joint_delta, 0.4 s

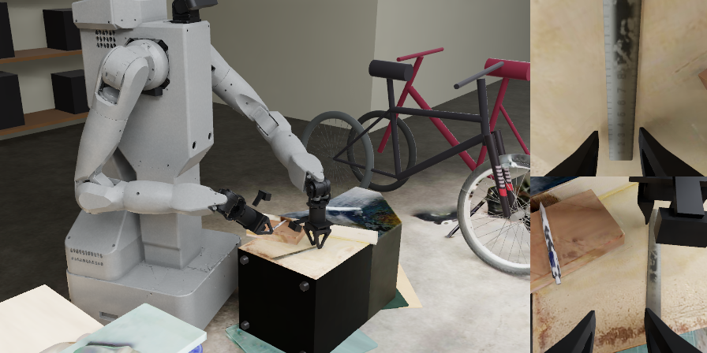R joints 24 -5 8 115 33 -28 55, 385 -39 94, 42 62 -66, 83 -55 1, 38. L joints 38 28 -69 -81 -42 9 76, 531 65 17, 1 0 -100, -77 64 -1, 32. Camera 984 -1645 908, -33 88 -34, 94 35 0

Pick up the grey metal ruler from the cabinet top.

R498528444457434570447507 L498497498506500498496499
